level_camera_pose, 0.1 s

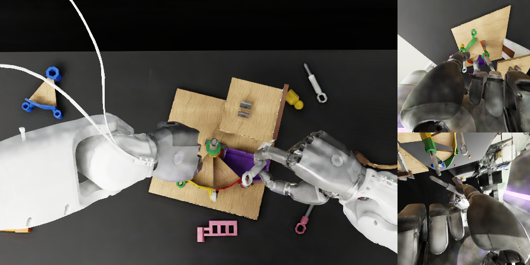R 105 764 94, -77 63 7, 27 42 -87, 10, tips -44 -85 192, -42 -102 192, -26 -77 96, -8 -80 90, 10 -86 79. L -45 812 116, -8 97 23, 97 2 24, 18, tips -45 82 192, -43 107 192, -25 79 99, -6 81 93, 14 87 84. Camera 1030, 0 98 20, 100 0 0
R526691273423563507527542413010t500500500i500500500m500500500r500500500l500500500 L489703279492597523597502524018t500500500i500500500m500500500r500500500l500500500

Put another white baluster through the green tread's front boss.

R533683279417551521499536407000 L489703279492597523597502523020i500499500
